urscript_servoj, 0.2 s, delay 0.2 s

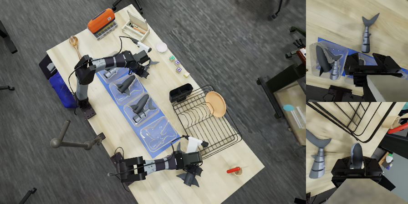R joints -26 101 65 -30 22 -59, 336 -487 68, 18 -50 -84, 43 -73 53, 54. L joints -7 114 88 -52 -6 -26, 428 218 65, 22 9 -97, 35 -94 0, 71. Camera 180 -306 1258, 16 24 -96, 82 -57 0
servoj([-0.4504, 1.7616, 1.1375, -0.5224, 0.3867, -1.0311]) # right
rq_move(106) # right
servoj([-0.1182, 1.9810, 1.5346, -0.9062, -0.1104, -0.4559]) # left
rq_move(62) # left

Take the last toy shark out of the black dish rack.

servoj([-0.4515, 1.8014, 1.0466, -0.4073, 0.3894, -1.0237]) # right
rq_move(219) # right
servoj([-0.1145, 2.0285, 1.4705, -0.7750, -0.1067, -0.4619]) # left
rq_move(58) # left
